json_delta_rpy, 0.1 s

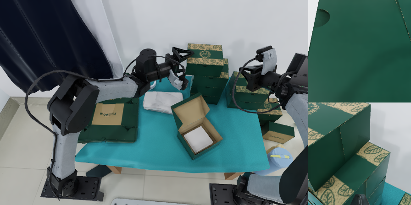R 393 -313 242, 78 50 -37, 53 -85 -4, 0. L 445 -120 222, 44 -90 -5, -2 5 -100, 95. Camera -84 -34 738, 54 6 -84, 6 -100 -4

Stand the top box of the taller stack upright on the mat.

{"right": {"position": {"x": 0.2, "y": 0.1, "z": 0.7}, "rotation": {"roll": 0.0, "pitch": 0.1, "yaw": 0.1}}, "left": {"position": {"x": -0.2, "y": 0.4, "z": -0.2}, "grip": 0.98}}
